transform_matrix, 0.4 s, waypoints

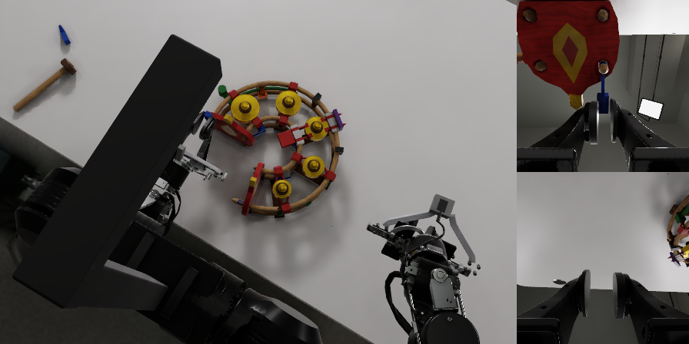R 279 -269 202, 57 6 -82, -11 99 -1, 26. L 267 151 112, 100 6 0, -6 100 1, 13. Camera 38 -107 1193, 18 11 -98, 53 -85 0
right matrix: -0.813 -0.114 0.571 0.279 -0.097 0.993 0.060 -0.269 -0.574 -0.006 -0.819 0.202; gripper: 0.026
left matrix: 0.004 -0.065 0.998 0.267 0.007 0.998 0.065 0.151 -1.000 0.007 0.004 0.112; gripper: 0.013

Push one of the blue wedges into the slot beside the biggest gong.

right matrix: -0.816 -0.117 0.567 0.280 -0.100 0.993 0.061 -0.269 -0.570 -0.007 -0.822 0.204
left matrix: 0.008 -0.056 0.998 0.268 -0.001 0.998 0.056 0.152 -1.000 -0.002 0.008 0.112; gripper: 0.000
